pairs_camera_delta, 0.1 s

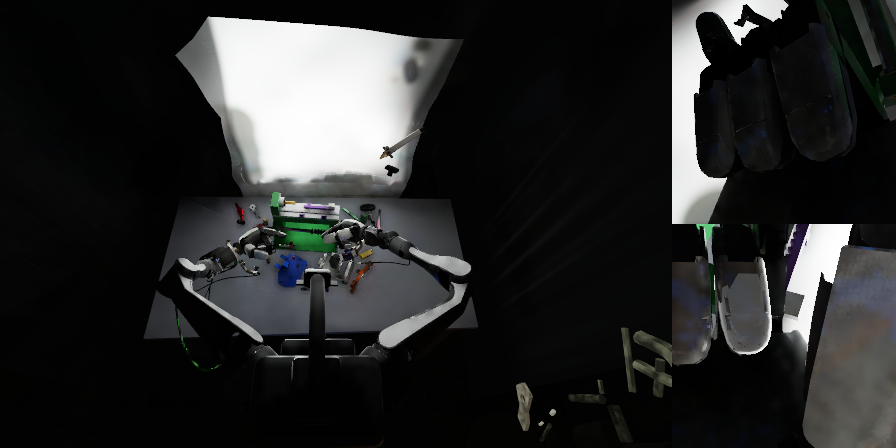R -37 50 1278, -96 -18 -22, 19 18 -97, 34, tips 39 104 69, 43 45 75, 26 76 4, 40 74 -8, 53 73 -26. L -214 77 1246, 73 -28 -62, 40 -56 72, 89, tips 30 -133 73, 32 -18 78, 20 -73 12, 33 -72 -2, 47 -71 -16. Camera 1301, 2 -51 -86

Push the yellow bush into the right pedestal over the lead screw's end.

R: position x=+19 y=-3 z=+14 rotation rx=+8.8 ry=+3.3 rz=-1.7 grip=+7 thumb thumb_x=+0 thumb_y=-1 thumb_z=+0 index index_x=+0 index_y=+0 index_z=+0 | L: position x=+0 y=+0 z=+0 rotation rx=+0.0 ry=-0.1 rz=+0.0 grip=+5 thumb thumb_x=+0 thumb_y=+1 thumb_z=+0 index index_x=+0 index_y=-1 index_z=+0
